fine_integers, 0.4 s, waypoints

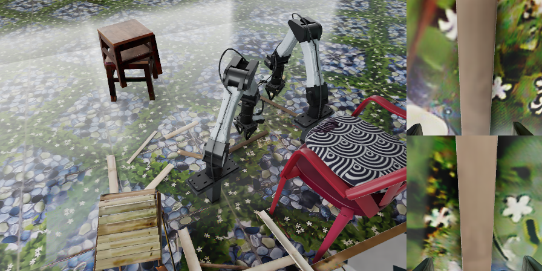R 314 -371 58, -2 0 -100, 19 -98 -1, 51. L 172 -26 60, -1 2 -100, -100 3 1, 49. Camera -552 726 1049, 59 -41 -70, -58 -81 -1
31350,-37079,5782,-31228,-3022,264,5100,17212,-2606,5997,-21828,22503,395,4923

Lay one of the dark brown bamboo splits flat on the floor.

31369,-37081,5786,-31228,-3022,262,5036,16938,-2467,1505,-21609,22670,414,5004
